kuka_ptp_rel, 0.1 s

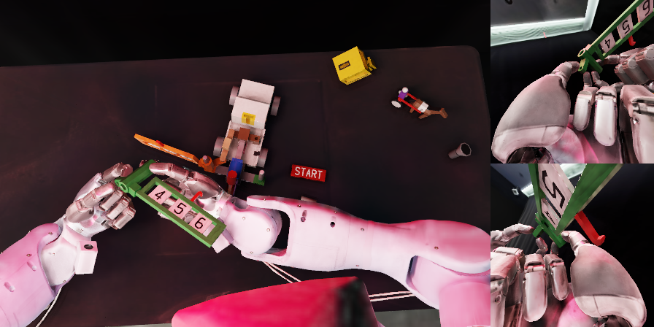R joints 52 -20 4 90 26 2 17, 395 165 252, 25 64 73, -20 -71 68, 18, tips -49 -75 197, -46 -101 197, -28 -75 101, -8 -76 93, 11 -84 84. L joints 60 -65 -11 87 7 50 35, 378 220 248, 3 -62 79, 55 -65 -53, 18, tips -46 82 193, -44 107 192, -28 79 97, -7 80 91, 12 87 82. Camera 240 24 946, 20 -2 -98, -11 -99 0

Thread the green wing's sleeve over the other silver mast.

R: GRIP(0.0)
L: PTP_REL {A1 -2.52, A2 0.02, A3 2.96, A4 -1.16, A5 -0.03, A6 0.94, A7 -1.29}
L: GRIP(20.6)
